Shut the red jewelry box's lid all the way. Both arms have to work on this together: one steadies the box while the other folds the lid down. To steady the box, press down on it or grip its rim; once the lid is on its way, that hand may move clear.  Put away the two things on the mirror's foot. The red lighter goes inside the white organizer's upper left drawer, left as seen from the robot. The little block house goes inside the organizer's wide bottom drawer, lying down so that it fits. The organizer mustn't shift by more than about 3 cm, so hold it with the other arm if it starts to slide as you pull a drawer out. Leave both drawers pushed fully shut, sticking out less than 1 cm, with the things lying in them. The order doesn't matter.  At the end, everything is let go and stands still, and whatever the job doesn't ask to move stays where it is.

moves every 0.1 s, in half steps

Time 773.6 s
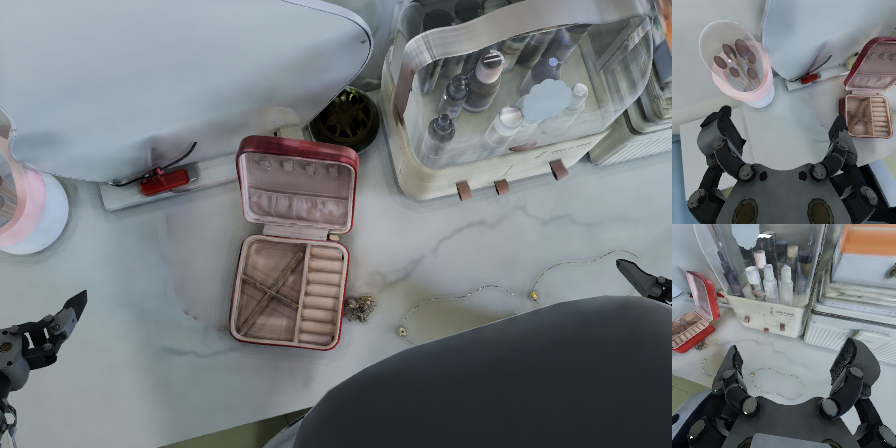C579 R589703290454527584587499548121e603664162 L417700274504557582600499495121e452688158

R482504498500496500487 L509504498500506502487
R465508494500492500487 L517508496498514501487
R421514487500484500480 L537518492495530505479
R389520482500476502487 L552526490492542508486
R363522478499472504480e514510511 L563532486492550508479
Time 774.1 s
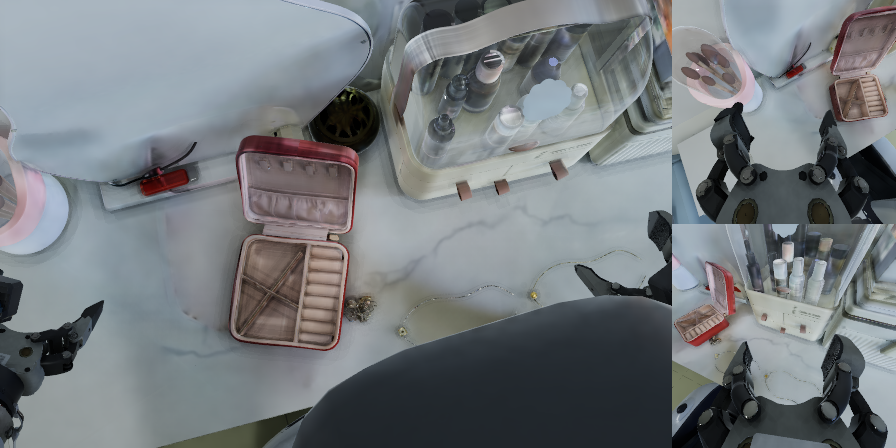C579 R572708287444529578581499559095e602666163 L426703272521560577596503471094e445685156

R353524477498470501486e518518519 L570536484490554508486
R347526478498468501487 L570538482489556510479e404454489
R350526483500472502494 L570536484489558510486e393448499
R358532499501480504500 L571542478487558511479
R363538515501488504500 L572536482489558510485
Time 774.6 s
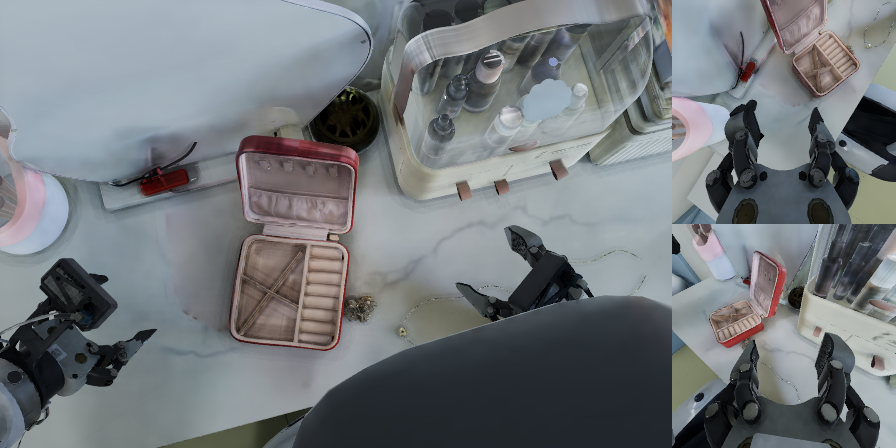C579 R540715283429530564567499574080e603674169 L442712268547568556573506432067e427677156

R368544534503498505500 L573532487491558510479e402448551
R372544546503502507500 L569534486491558510486e379422566
R383540550503504507500 L565540478489558512479
R396534556503504505500 L565538478489558512485
R417524554 L566538483491556512486e431432619
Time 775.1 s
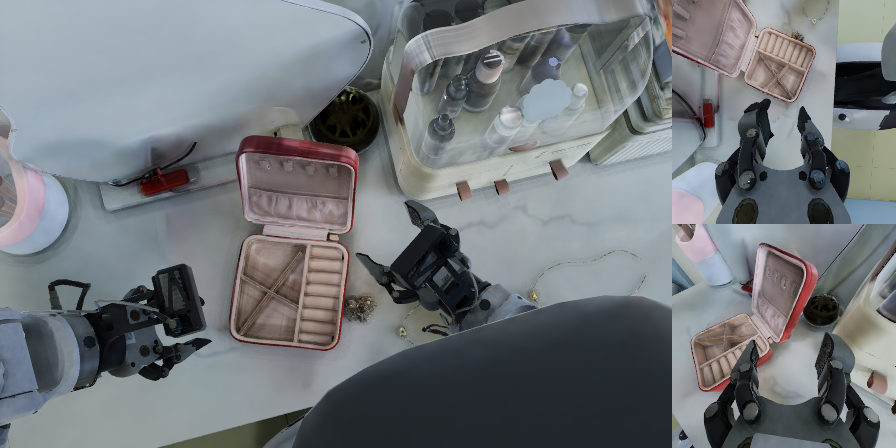C579 R512727294430527566568499573080e587690182 L460720264562575522530503405035e403662175

R436516553 L561540486493554513493
R460510540 L557546487495546513493
R473506528 L554552488497540512495e497488598
R485502513 L550552489499528506500
R493500504 L541550493501518506500
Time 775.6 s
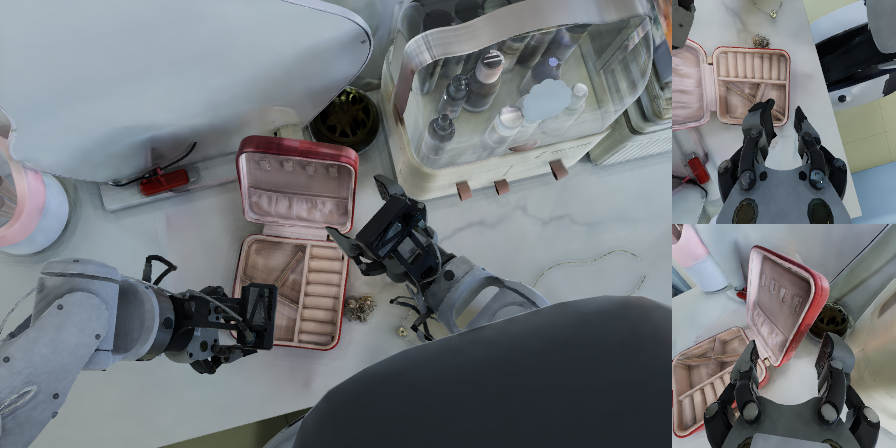C579 R502730303429526566568499573080e580695191 L475733260558581496493500400025e399657199

L532538493499510504500
L524524493500508500500e505498530
L509512496e497488522
L498504500
L495502503
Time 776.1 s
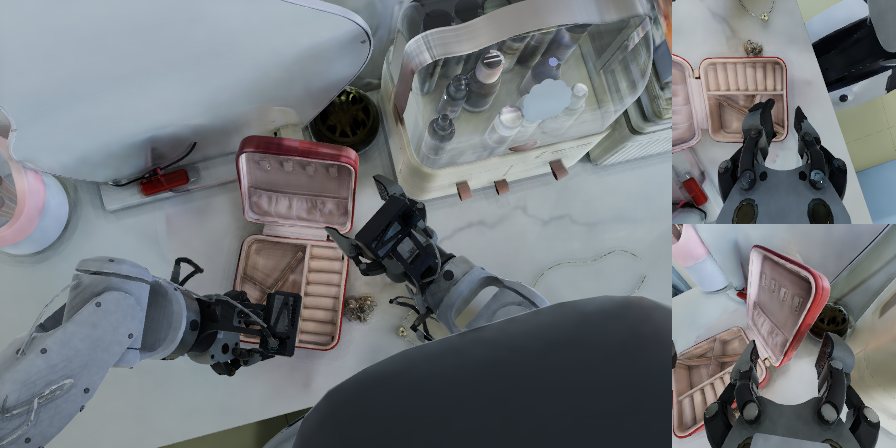C579 R502730303429526566568500573080e580695192 L479737259558581493488500401025e400659204

hold
hold
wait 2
R495500503 L500508498
R491500504 L502516499
R484502508 L507532496
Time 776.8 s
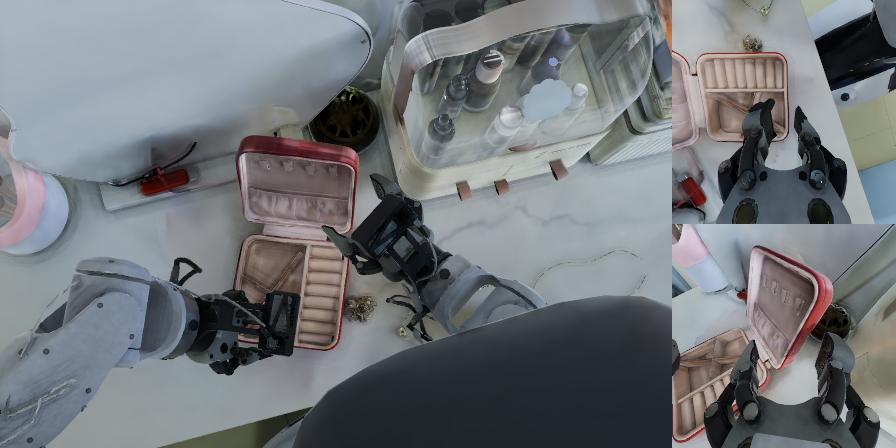C579 R501730303429526566568499573080e579695192 L479740260557582494488501401025e401659204

R481502512 L514542493e507502524
R483502512 L513538491e504494528
R486500509 L505528495
R493500504 L502514499500502502475
L502504500500502502475
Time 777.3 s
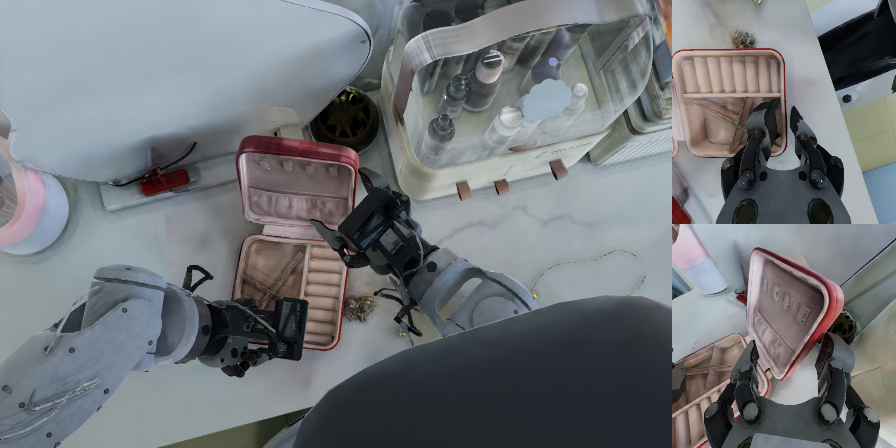C579 R498730305429526566568500573080e577696195 L481746258557582493488500401009e402659207

L502500500500500500487
L502500500500500500495
L502500500500500500495
L502500500500500500495
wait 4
R498498500
R494498499
R487490495
R481484491500496500500 Le494482515
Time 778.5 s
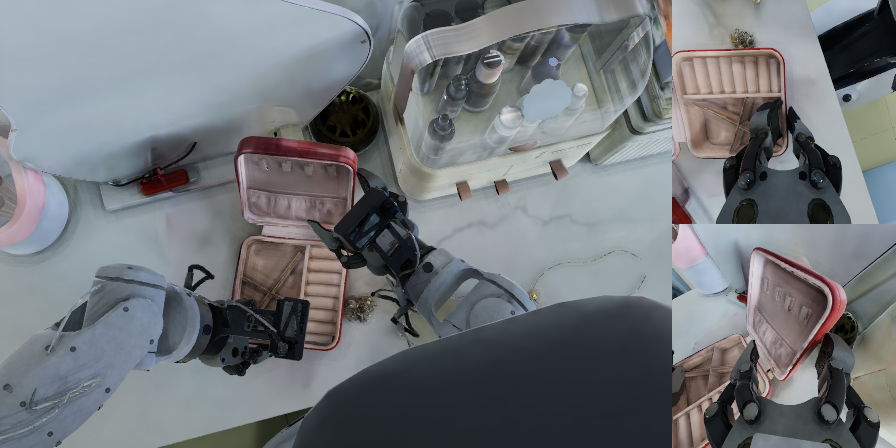C579 R496730305429527565568499573080e577696195 L481746258557582493488500401005e402659208

R480474487500490502500 Le493476519
R482468481500482502500
R485462476502478500494
R491460475502476500494
R495462470502474500494 Le496478518
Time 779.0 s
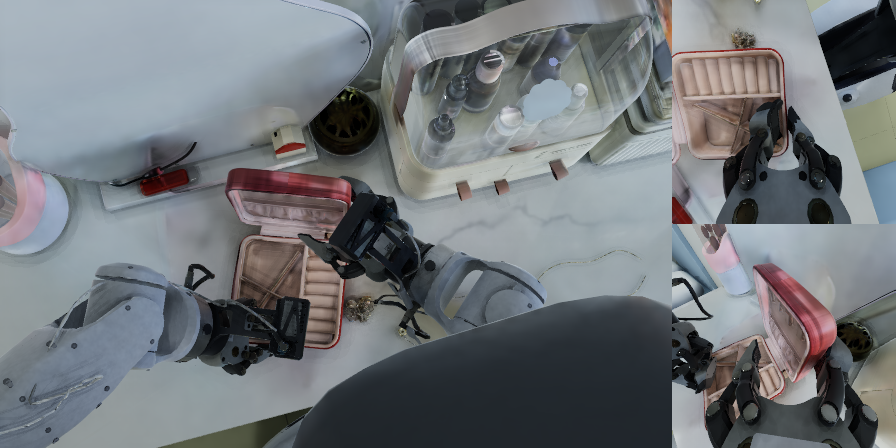C579 R492722299419526552554501584075e579696196 L481746259557582493487500401006e401657210

R499462469502474500500 Le495476519
R502468466502476499500
R504470464502480499500
R504478466502484500500
R505486472502488500500e543500510
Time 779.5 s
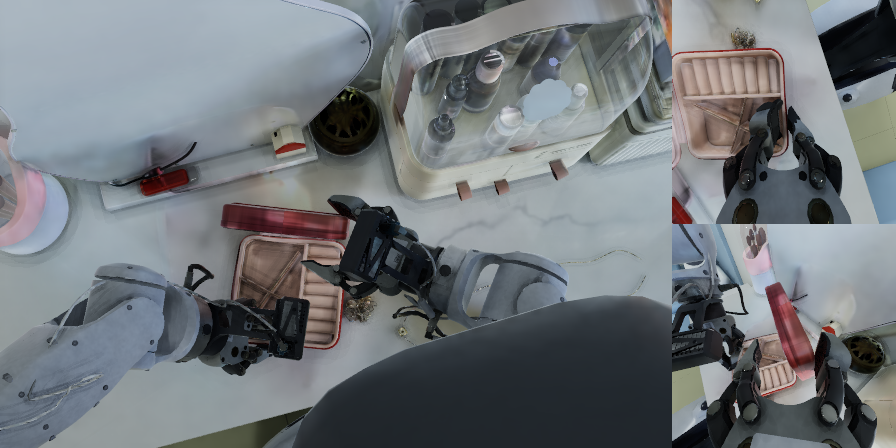C579 R492716291411526537538500592073e584697197 L481746258556582493487500401005e401655212

R505494481500494498500e544500513 L500500500500500500517e498480518
R502498484 L500500500500500500517e498480518
R499496485502496500500 L500500500500500500513
R499496487
R499498479 L494486501
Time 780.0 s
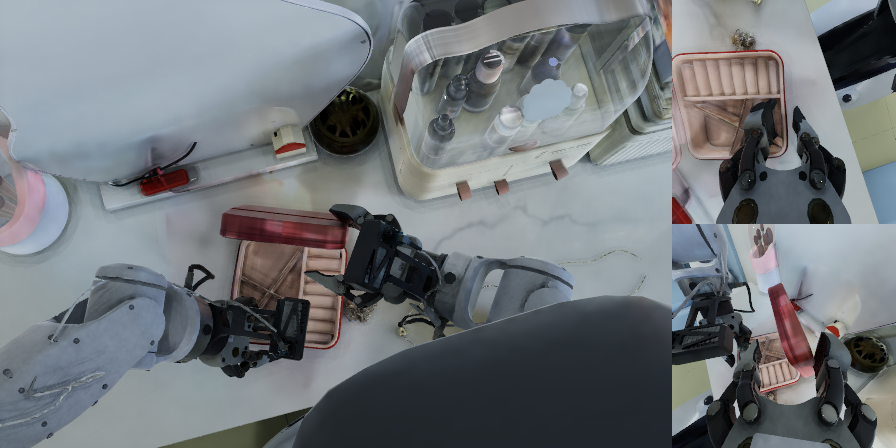C579 R493715287410526534536500593073e590696198 L481746258557582493487500401020e400653214

R499496471500496500500e528494496 L486472499
R498500458e533490491 L456448504500494498500e474450479
R497504450500494498500 L434432509499488494500e466436461
R494512441 L400430513500478492511
R493514443 L384434513501470488511
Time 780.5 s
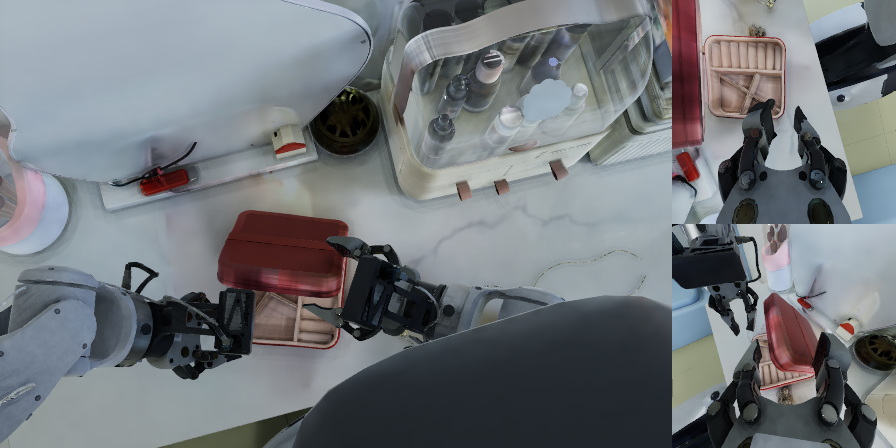C579 R492716277409526532533499594073e596693193 L466732259562578498498499400027e394641203

R491526436 L379448506503458488530
R489534434 L385460497504450491525
R484546437 L397470482505442489539
R481552440 L403474477505438489526
R482550455 L403480469503438488539
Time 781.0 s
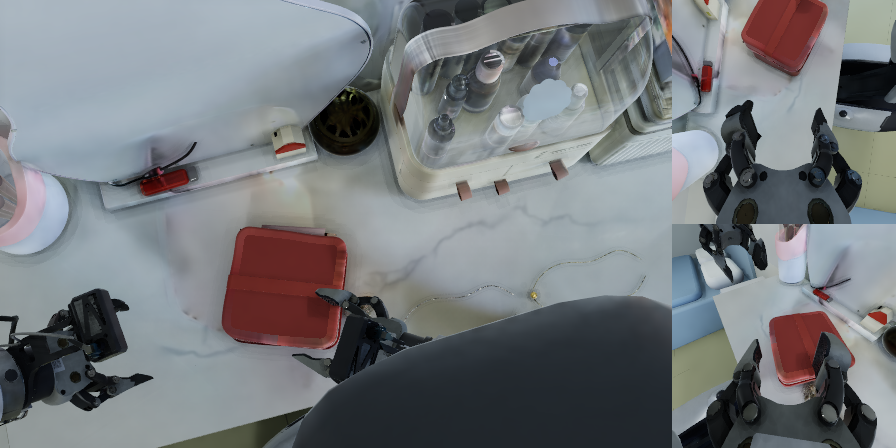C579 R488725263409526532533499594073e598690187 L439722258562571532544502410080e392627178

R484548465 L405480469505438489527
R490536481 L405480469505438489534
R492522490 L405480469505440489521
R497508497 L427486477504454493512
L449492480501466494500
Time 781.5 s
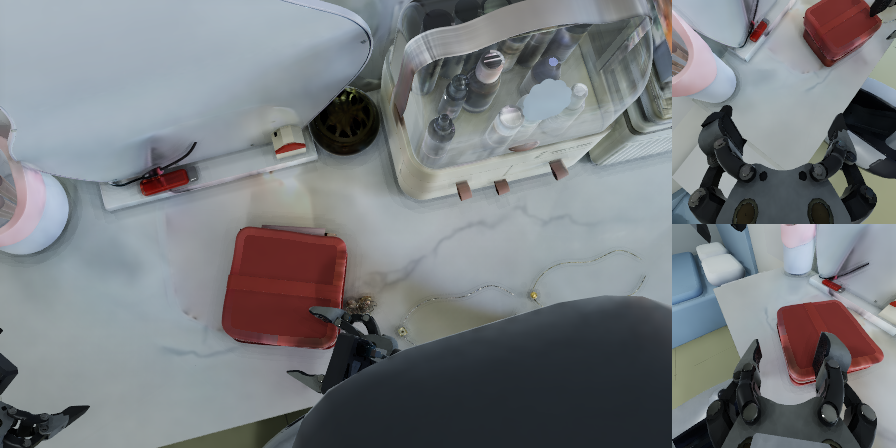C579 R486732260409527531532500595073e598690187 L418717252545565561580501440119e396616164

L480494491501482494500e505482495
L493500496500494498500e500490502
hold
hold
hold
hold
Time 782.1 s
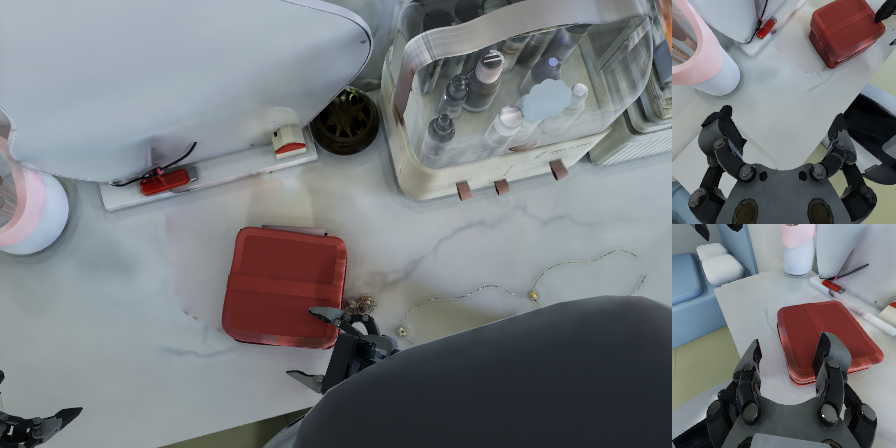C579 R486732260409526531532500595073e598690187 L416717251543565563583500444119e397614163

hold
hold
hold
R510494500500504500500
R520488503500508500500
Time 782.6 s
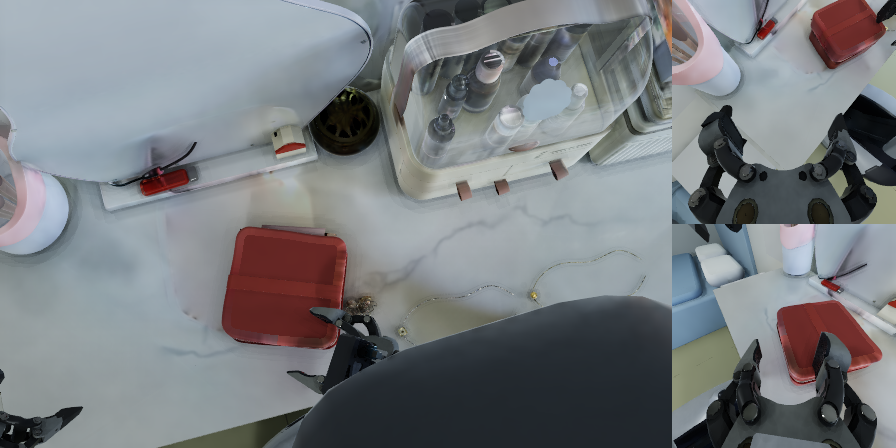C579 R487731260409526533534500594073e598689185 L416717251543564563583500444119e397614163

R547480511500518500490
R569478523499526498490
R591486534497532497487
R604492545497538495492
R614504556496540493488
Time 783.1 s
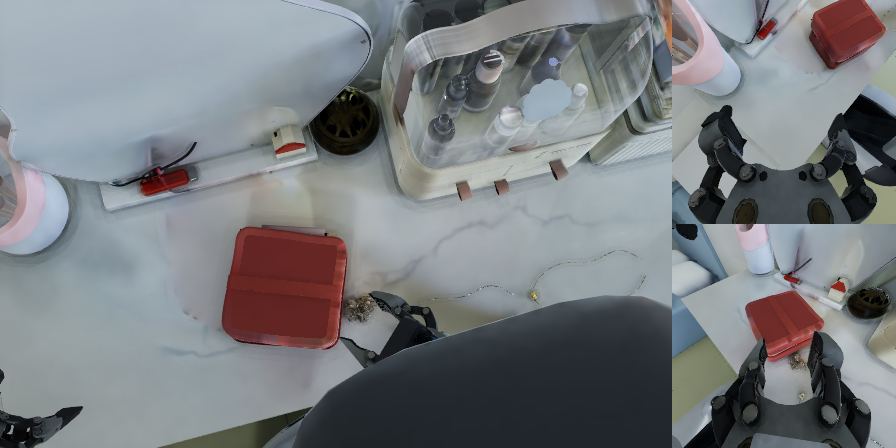C579 R507727268422529555558500582056e602681176 L416717251543564563583500444119e397614163

R615508560495542495492
R612510566497546495489
R604512566497546495493
R590512571497550497489
R581512575498554500493
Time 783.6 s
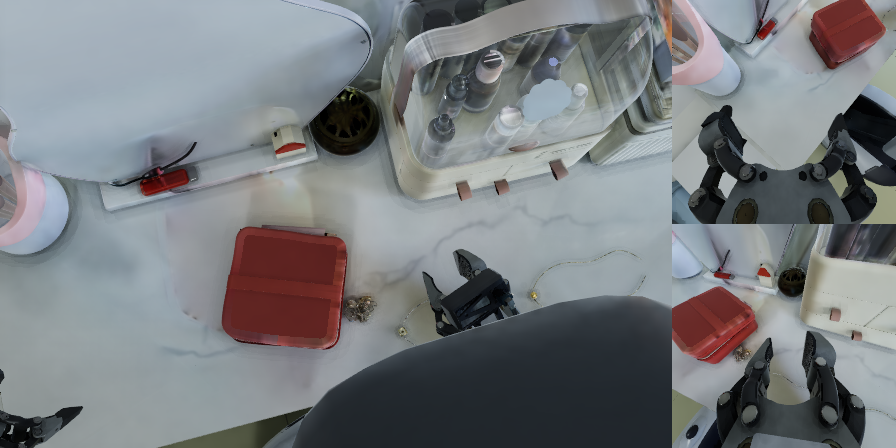C579 R530730283448533579583499555041e598677170 L416717251543564563583500444119e397614163

R564512567498550500495
R556512560498546500500
R538508546500534502500
R524506530500522502500
R513504515500510500500
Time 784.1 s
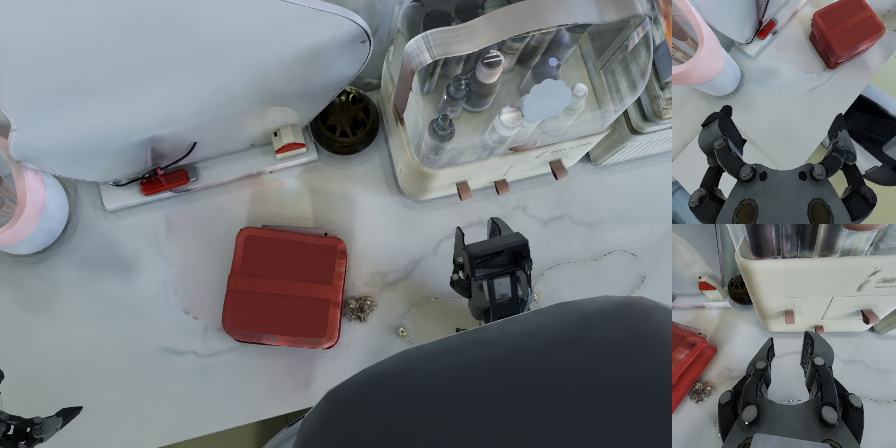C579 R542733296478534592597500523037e583681170 L416717251543564563583500444119e397614163

R507500506
R504500501
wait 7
R498502510
R496506518
R491510531500500500494
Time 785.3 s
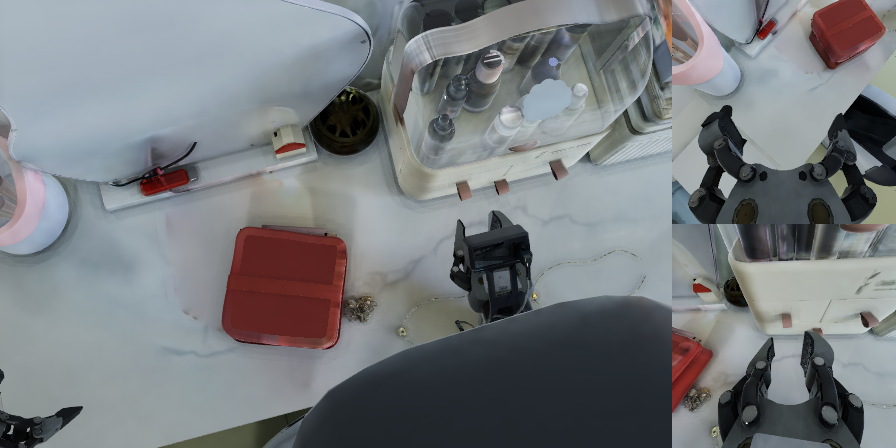C579 R543733298479534592597500522037e582682171 L416717251543564563583500444119e397614163

R486512542500498500494
R487506544500498500493
R491504539
R492502527
R494502517
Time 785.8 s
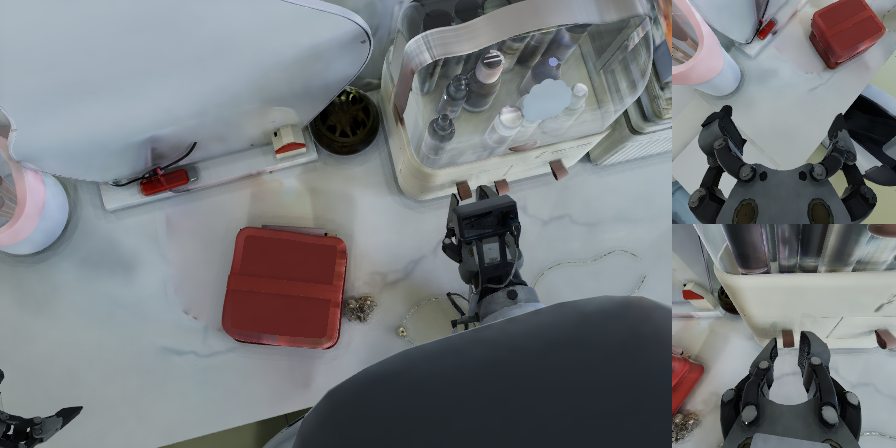C579 R540735307479534592597500523028e580688179 L416717251543564563583500444119e397614163

R496502507500500500472
R500502502500500500472
R498502500500500500484e509502504
R498502500500500500485
R498502500500500500485
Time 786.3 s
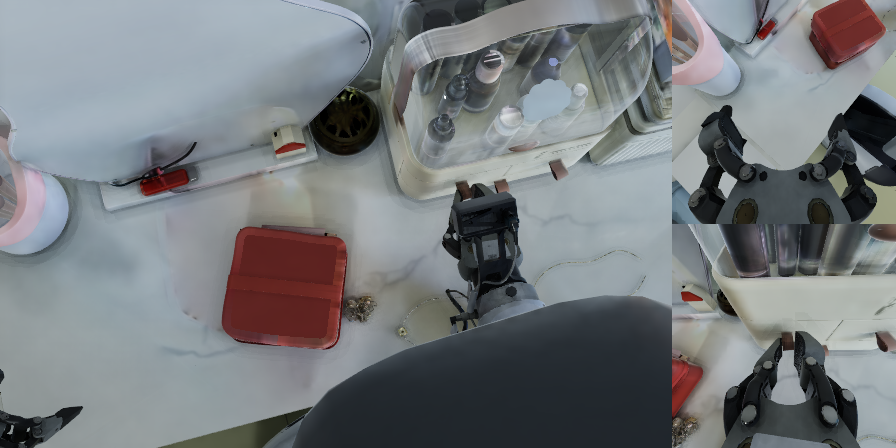C579 R540734308479534592597500523015e580688179 L416717251543564563583500444119e397614163

hold
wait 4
R500502490
R503502480
R508504457
R512504439
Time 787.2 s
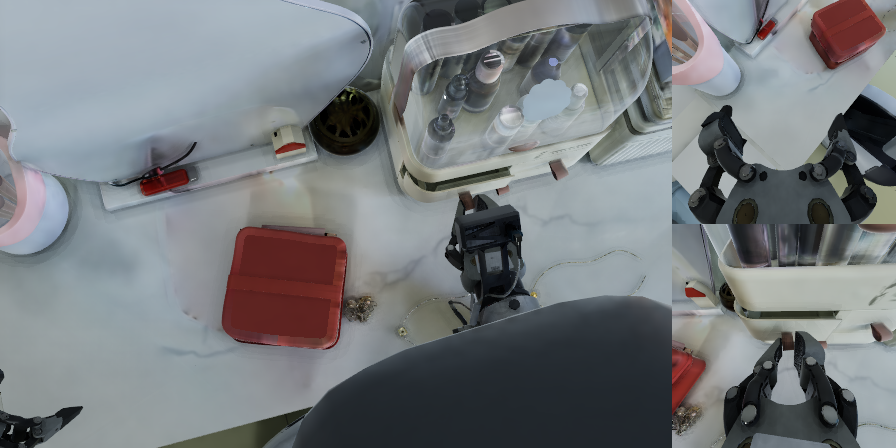C579 R541734303479533592597499522015e582685176 L416717251543564563583500444119e397614163

R516504424
R518504418
R517506420
R518506426
R513506446
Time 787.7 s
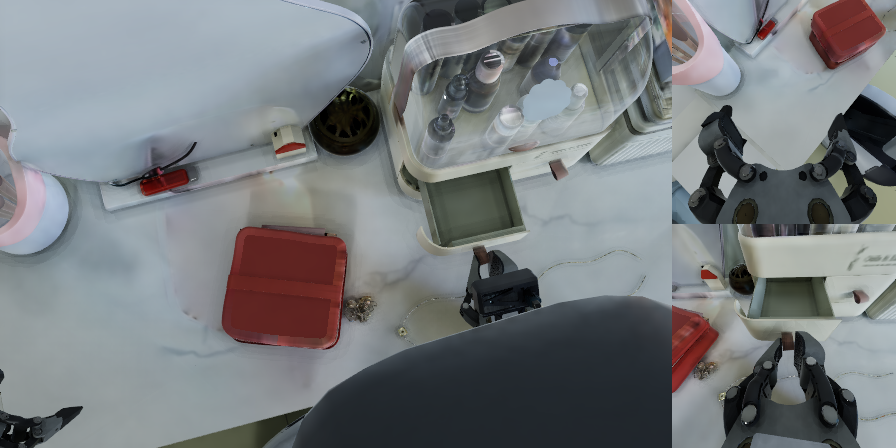C579 R545734286479533592597499523015e586674165 L416717251543564563583500444119e397614163

R509506461
R505504481498500500519
R502506490498500500519
R501504496498500500516
hold
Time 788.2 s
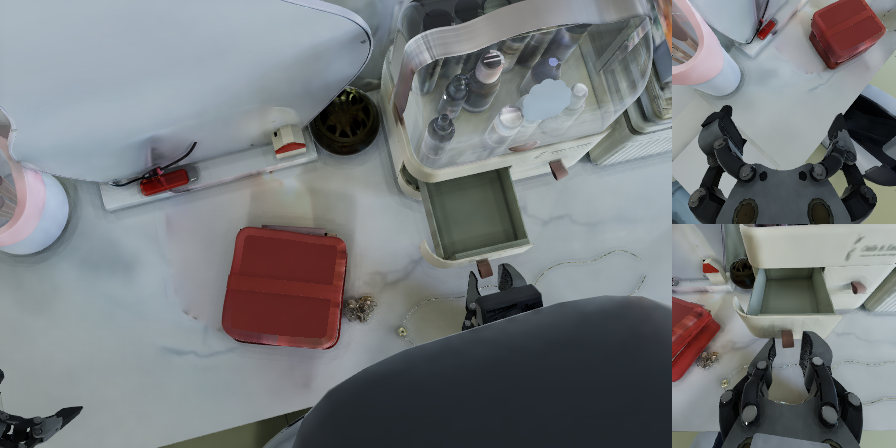C579 R546735282479534592597499523033e587672163 L416717251543564563583500444119e397614163

hold
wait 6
R501488496498492500500
R499478494498484500500
R496456489499468498500
R493442486497456497500
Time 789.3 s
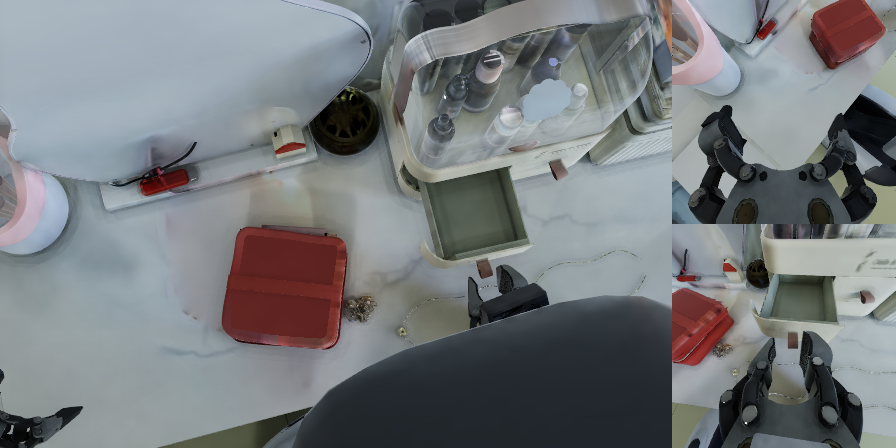C579 R544730280464536586592501538033e596670163 L416717251543564563583500444119e397614163

R469436491495446495505
R444442495494440492505
R414452506496440491505
R396460514498442489500
R379472523501446486500
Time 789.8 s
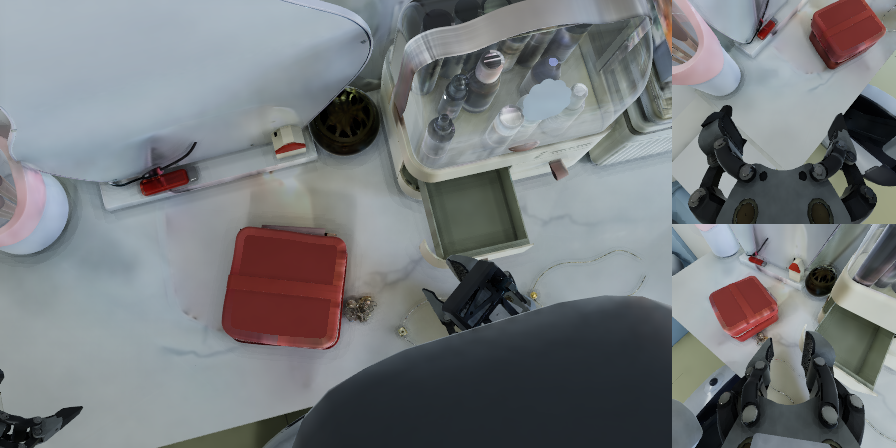C579 R525720278431547554561500579039e609678178 L416717251543564563583500444119e397614163

R375478532507452481500
R369494541512460476500
R365502548516464475500
R359508547517466473500
R359508549519466474500
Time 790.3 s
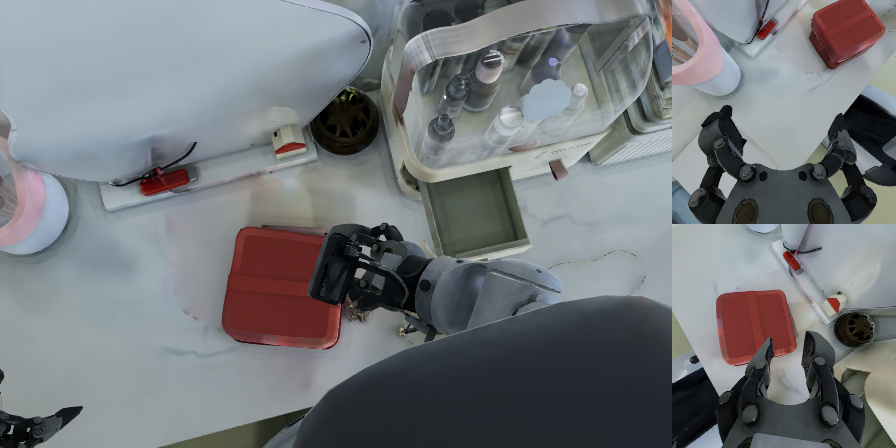C579 R494723286429561534529481594039e592698209 L416717251543564563583500444119e397614163

R357508546517466473500
R359510547517468471500e373504620
R357510546517466471500e372484615
R356510542515466471500
R368514545515470473500
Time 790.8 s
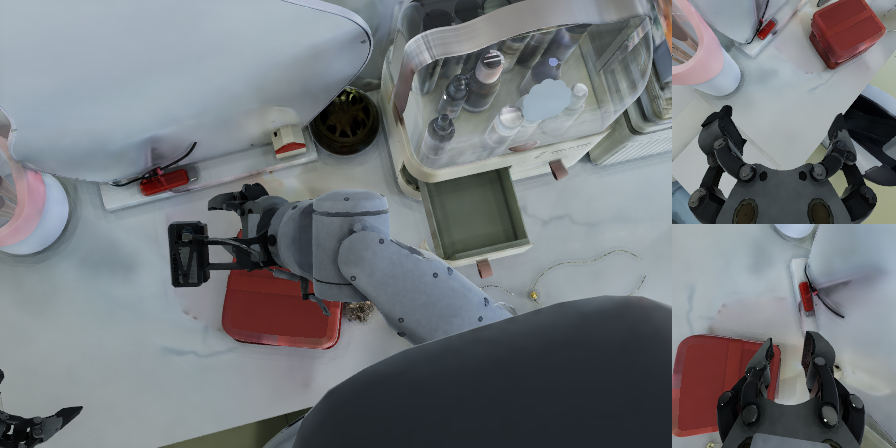C579 R460728297439576524493465594039e564696238 L416717251543564563583500444119e397614163

R375516542514470475500
R406530541511478480500e420426594
R431538539510486486500e441430576
R469554542506494491500
R485556536
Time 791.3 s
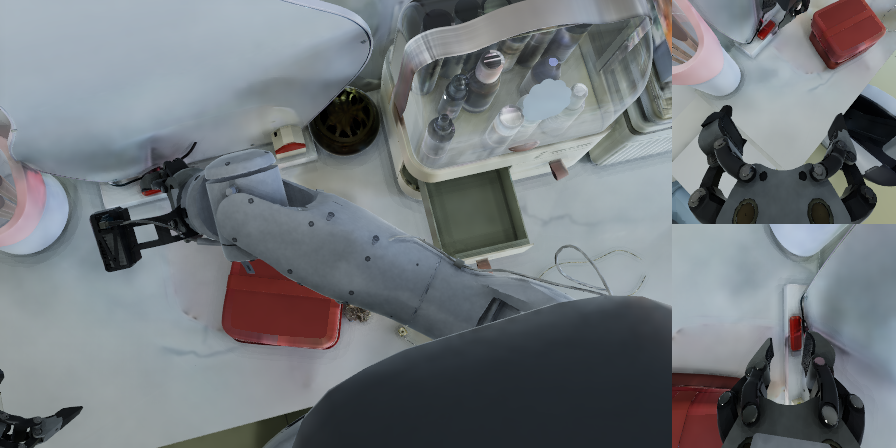C579 R442738306445581521477461589039e547682256 L416717251543564563583500444119e397614163

R496544524
R497528514
R496510507
R497504503
hold
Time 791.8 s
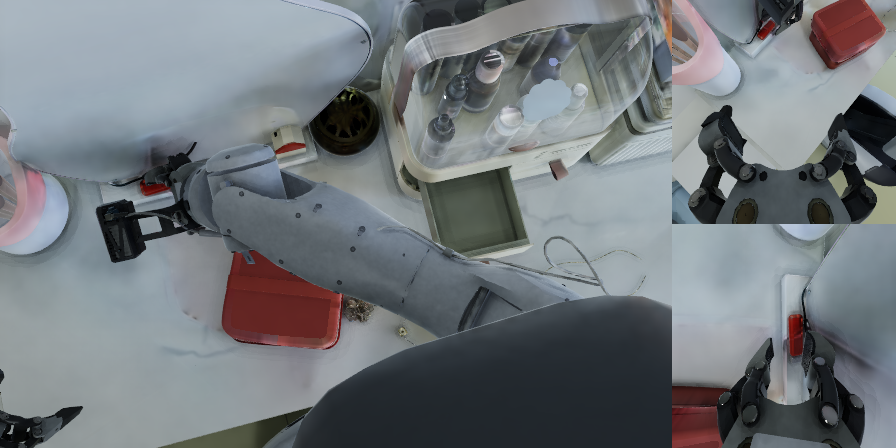C579 R442744309446581521476461589039e544679257 L416717251543564563583500444119e397614163

hold
hold
hold
R498502501
R497508505
R496510507
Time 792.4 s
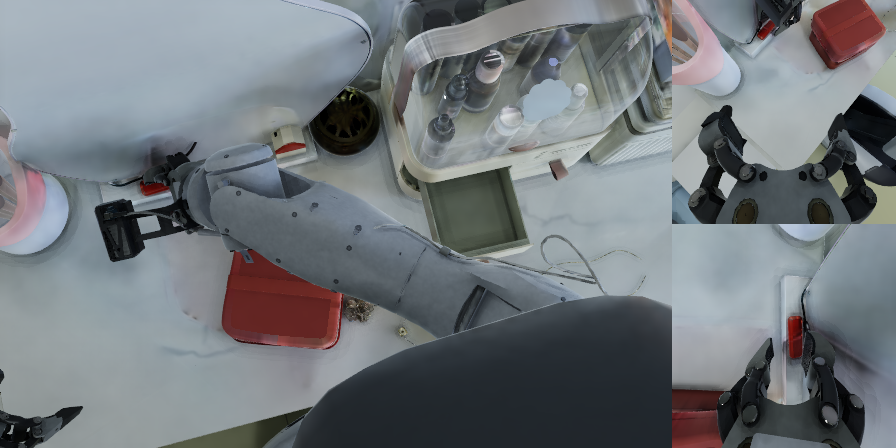C579 R441745309445581521476461589039e543678258 L416717251543564563583500444119e397614163

R496510507
R494510507
R496512507
R496510507
R497508505
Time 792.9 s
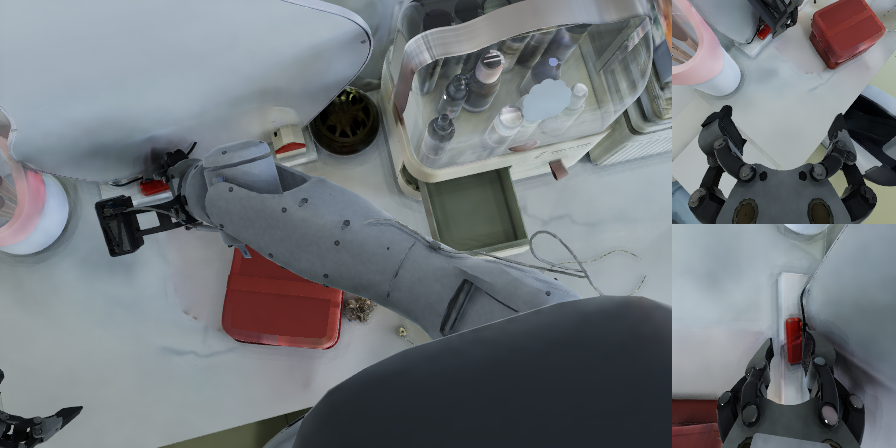C579 R440747311445581521476461589039e540675259 L416717251543564563583500444119e397614163

R497508503e493484511
R500512500e494486509
R505514505
R505518503
R502514500
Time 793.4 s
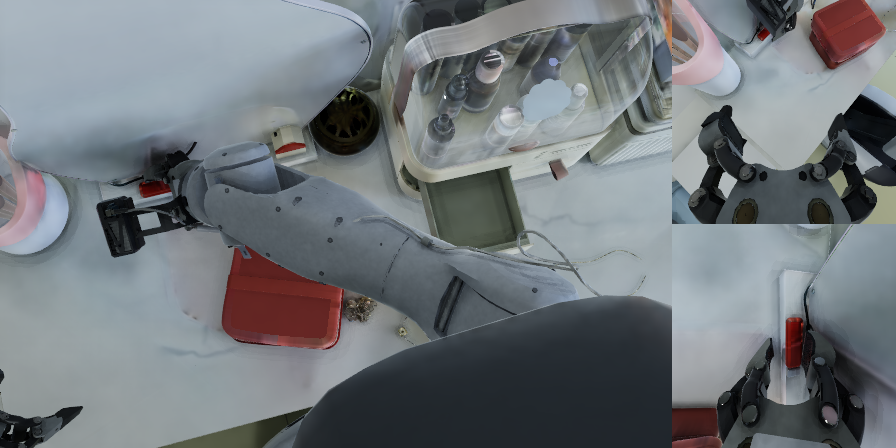C579 R440750311445581521476461589039e539673260 L416717251543564563583500444119e397614163

R500500500
R500500500
hold
hold
hold
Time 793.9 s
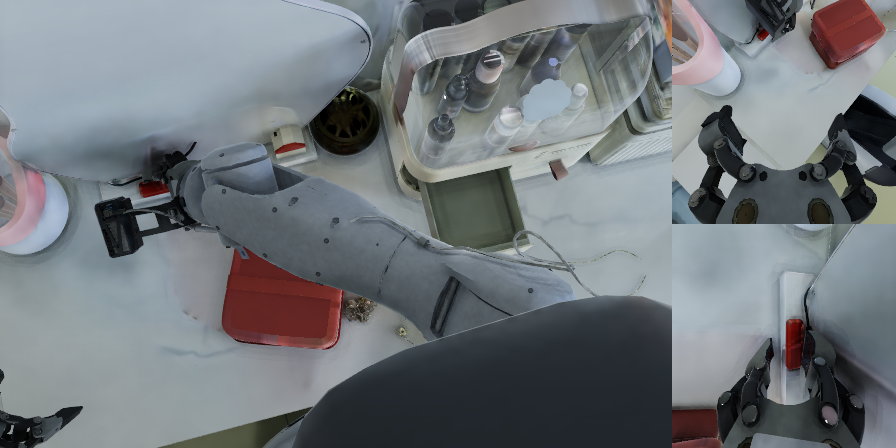C579 R439750311446581521476461589040e538672260 L416717251543564563583500444119e397614163

hold
R500500500500500502479
R500498500500500502479
R502498499500500500467
R504498499500500500478
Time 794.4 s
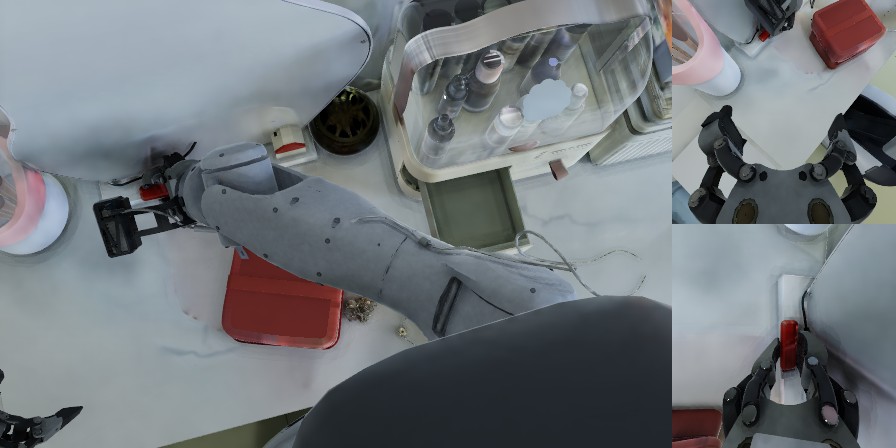C579 R439749311445581521476460589021e538672260 L416717251543564563583500444119e397614163

R502498499500500500480
R502500500500500500480
R500500500500500500480
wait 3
R500492498
R500484498
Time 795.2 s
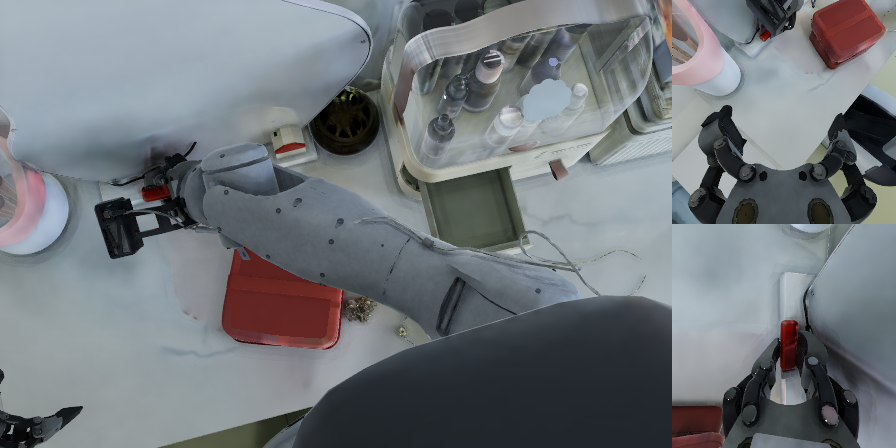C579 R440748311446581521476460589021e540674260 L416717251543564563583500444119e397614163

R502458490
R505436481
R507418469
R515410462
R544422463497500503490
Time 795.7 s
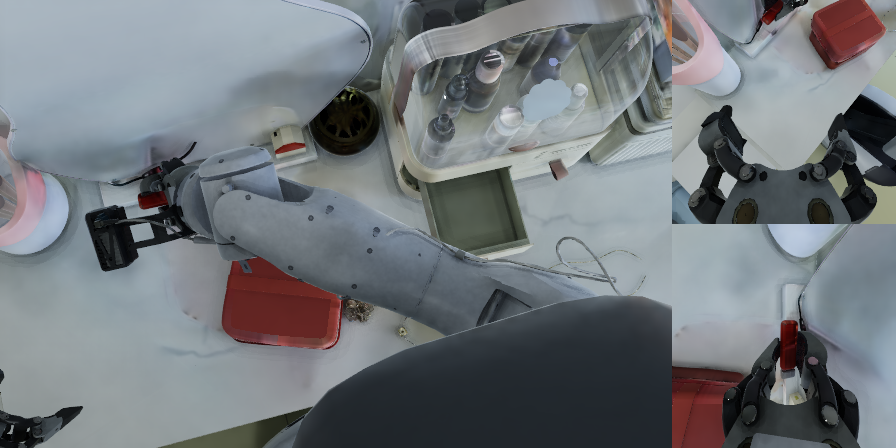C579 R443734305446582521476461589021e548681258 L416717251543564563583500444119e397614163

R570436465e576544491
R605460472496502501490e597546490
R625470474496502499490
R635478477494502499490
R635476477494502499490
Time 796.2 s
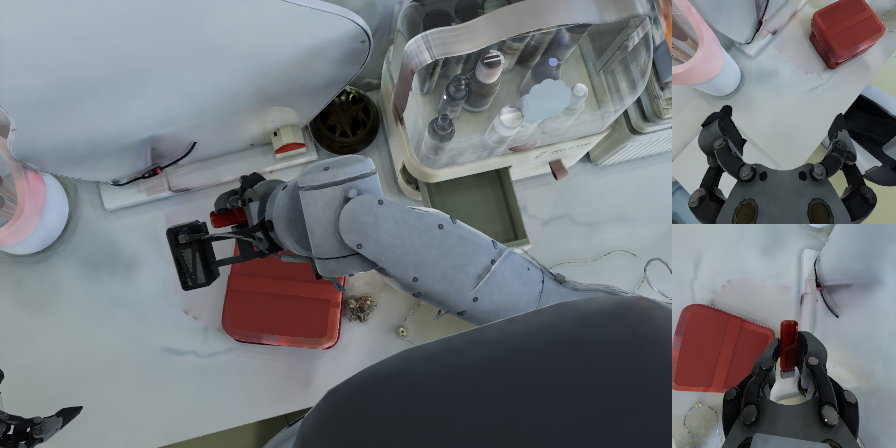C579 R471722296447583516476466591021e573691254 L416717251543564563583500444119e397614163

R635476477494502499490
R635476477496502499490e634492499
R635476477496502499490e645474506
R640480480497502495490
R639486494497504495490
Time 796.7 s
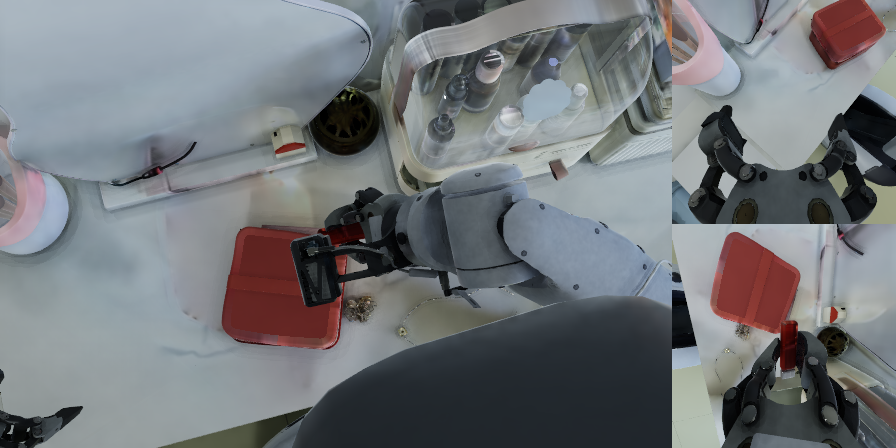C579 R503717289447584512477472593021e604688251 L416717251543564563583500444119e397614163

R638494508497504497490e639434486
R638506527495502497490e636416489
R644514543496502493490
R621524543497504493490
R600534536497504495490
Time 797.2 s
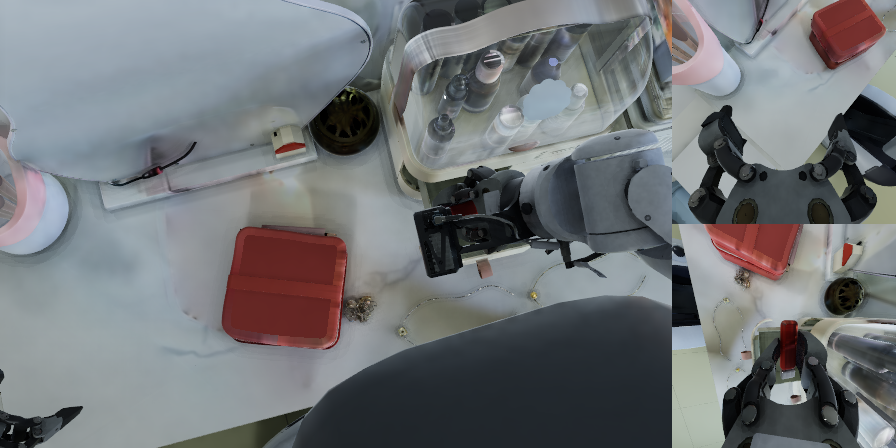C579 R533719296448585509477476594021e630673246 L416717251543564563583500444119e397614163

R557548522
R529556517e511486498
R503556505e501494506
R503554505
R499546504
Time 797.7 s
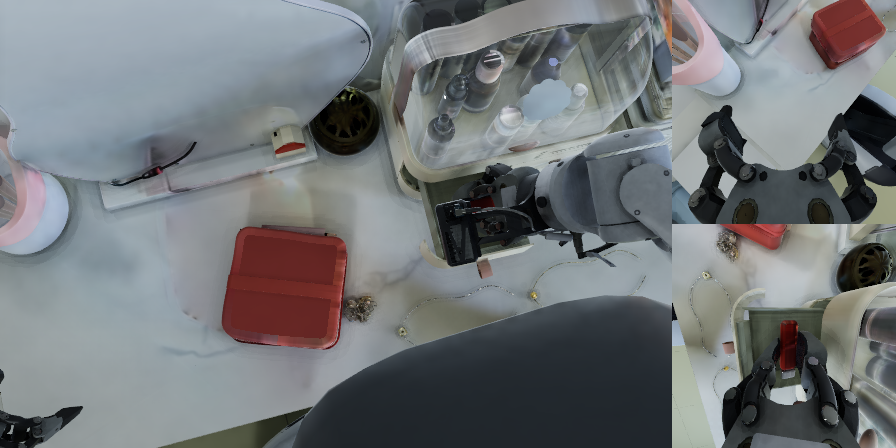C579 R539732300449586509478477595021e633671245 L416717251543564563583500444119e397614163

R496542499
R497532497e500494508
R497522495e503488513
R501508502500500498514
R500502502500500498511
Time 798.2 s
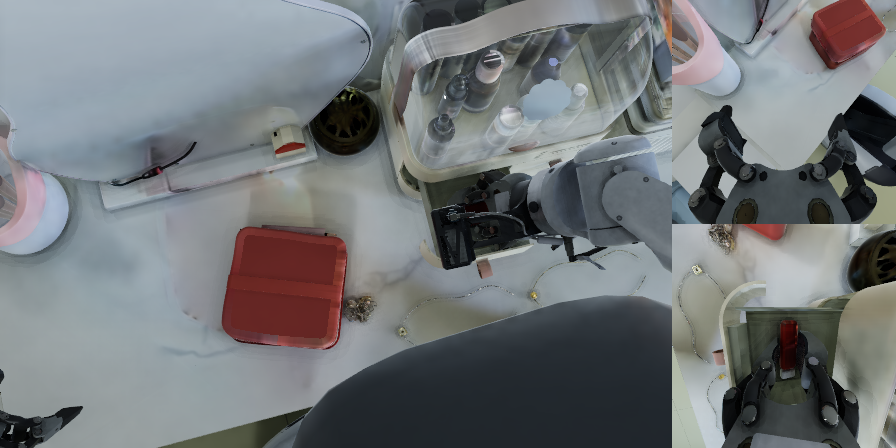C579 R539737299449586508478478595022e632671246 L416717251543564563583500444119e397614163

R498500501500500500509
hold
hold
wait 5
R500482498
R500466498
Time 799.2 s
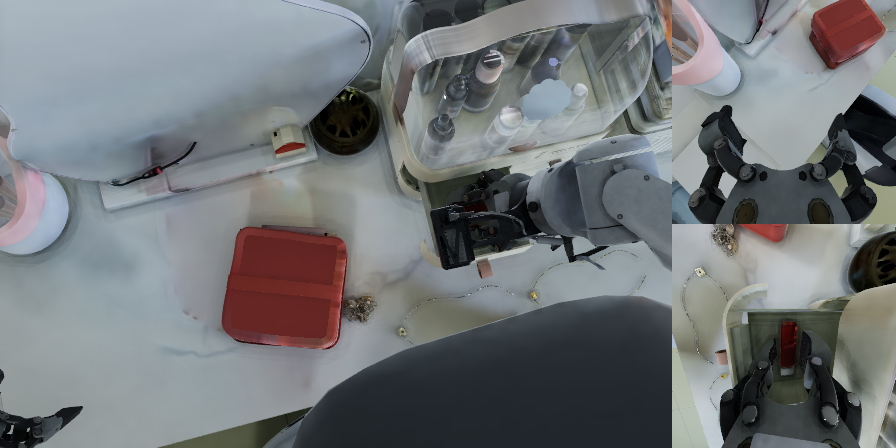C579 R538736299449586507478479595031e633670246 L416717251543564563583500444119e397614163

R502434500
R506412501504502501500
R515424487506516510488e551432485
R527450472506528518488e567406462
R547484448503538521483
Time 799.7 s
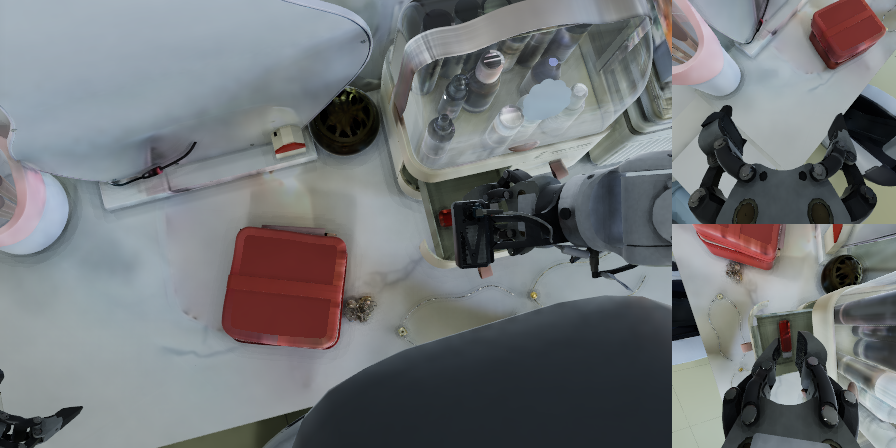C579 R540721296443581516491475597020e641658244 L416717251543564563583500444119e397614163

R554502437504546526489
R560516422503546523484
R561518416499544522489
R550534421496544524500
R537546439498546526500
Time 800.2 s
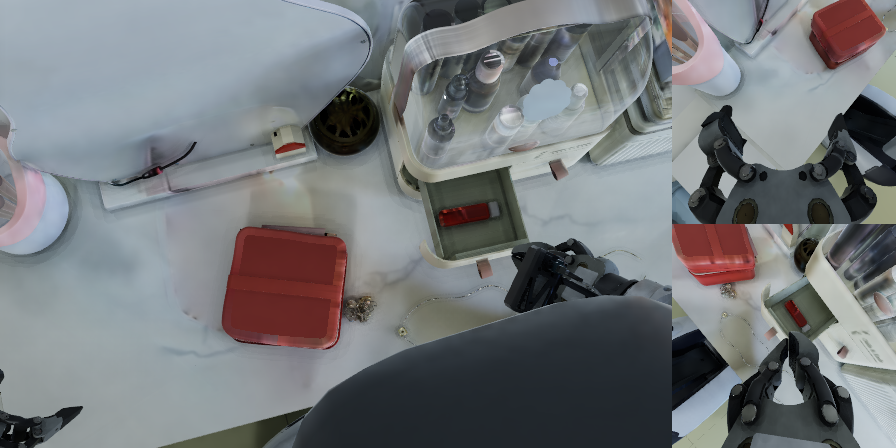C579 R552721284438562548541474587000e648628242 L416717251543564563583500444119e397614163

R515564464499548531500
R504578484499548531500
R491560520501544531500
R484540550500540527500
R478514583503538523500
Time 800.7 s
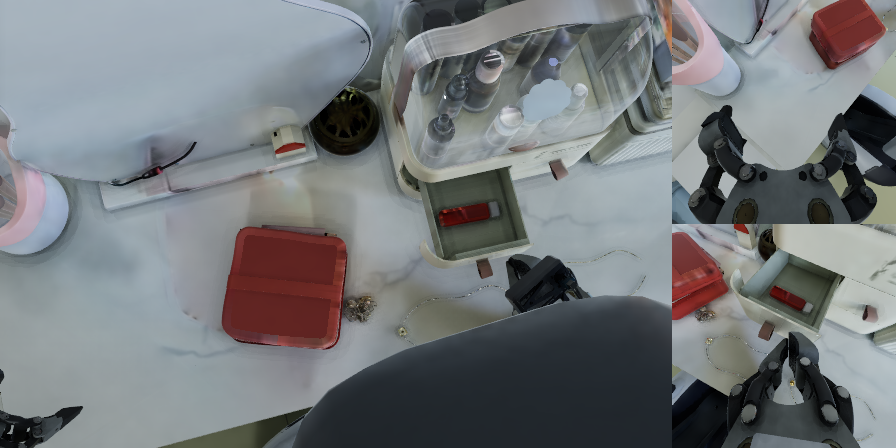C579 R553735284448547571576489564000e646655229 L416717251543564563583500444119e397614163

R474500601505536524500e455596454
R476492601506530520500e453586464
R480494592506528518500
R485494572504516511500
R487494556503508507500
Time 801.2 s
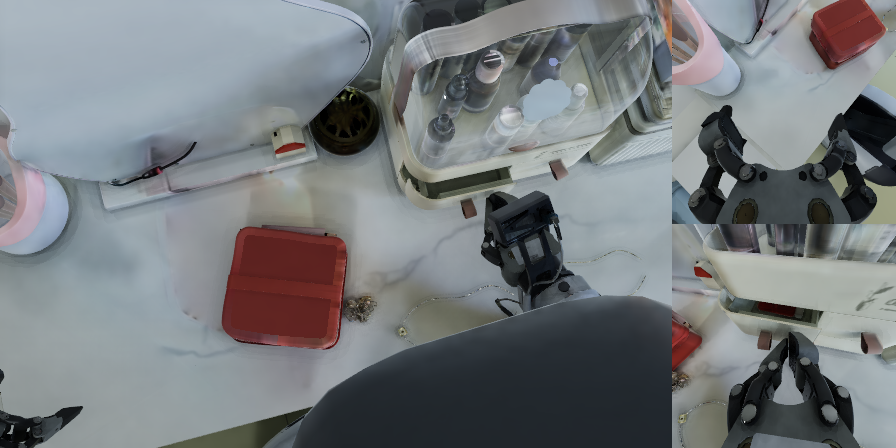C579 R548736305460539583590500544000e636674222 L416717251543564563583500444119e397614163

R492492541
R495494528
R498496516
R500496508
R501496504
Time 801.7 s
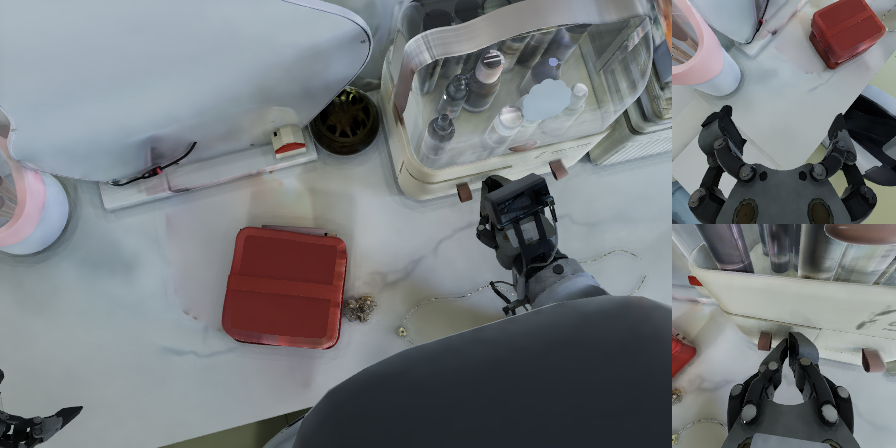C579 R547736311460537584591500542000e634676224 L416717251543564563583500444119e397614163

R501496504
R501496504
R501496504
R501496502
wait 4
R502502490
R507504481
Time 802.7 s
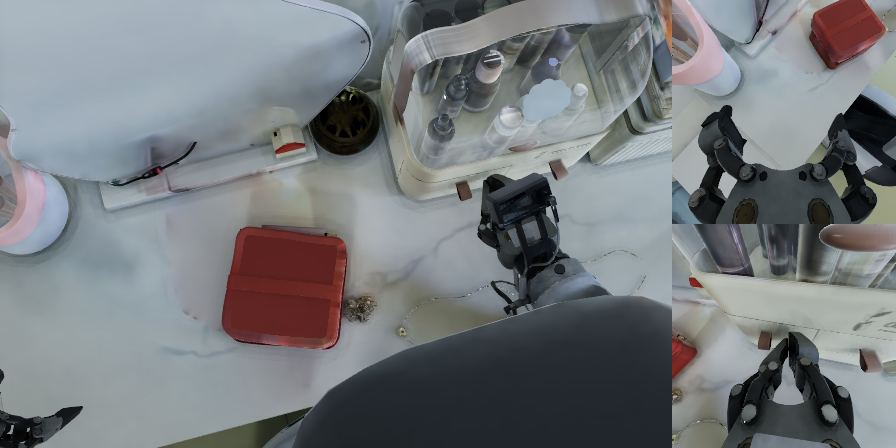C579 R547735311460537584591501542000e634676224 L416717251543564563583500444119e397614163

R516514467500504500517
R526520459500506500517
R533536467500516500531
R538548480502528500520
R529548501502526500508
